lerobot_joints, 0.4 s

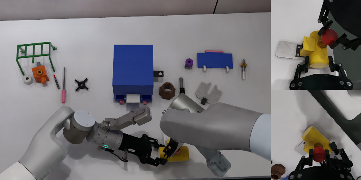R joints 119 27 -133 -97 -49 -59 12, 400 -160 87, 0 0 -100, -67 74 0, 26. L joints -53 21 72 -68 -48 29 -55, 403 -122 36, -22 -86 -46, -92 3 38, 44. Camera 114 -25 1039, 45 -4 -89, -9 -100 0
{"right_j1.pos": 119.0, "right_j2.pos": 26.8, "right_j3.pos": -133.0, "right_j4.pos": -97.5, "right_j5.pos": -49.2, "right_j6.pos": -59.0, "right_j7.pos": 12.2, "right_grip.pos": 37, "left_j1.pos": -52.8, "left_j2.pos": 21.1, "left_j3.pos": 71.6, "left_j4.pos": -67.7, "left_j5.pos": -48.0, "left_j6.pos": 29.1, "left_j7.pos": -55.2, "left_grip.pos": 63}

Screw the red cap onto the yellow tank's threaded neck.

{"right_j1.pos": 117.1, "right_j2.pos": 27.2, "right_j3.pos": -133.0, "right_j4.pos": -97.4, "right_j5.pos": -51.4, "right_j6.pos": -57.8, "right_j7.pos": 11.4, "right_grip.pos": 0, "left_j1.pos": -52.8, "left_j2.pos": 21.1, "left_j3.pos": 71.6, "left_j4.pos": -67.7, "left_j5.pos": -48.0, "left_j6.pos": 29.1, "left_j7.pos": -55.3, "left_grip.pos": 0}
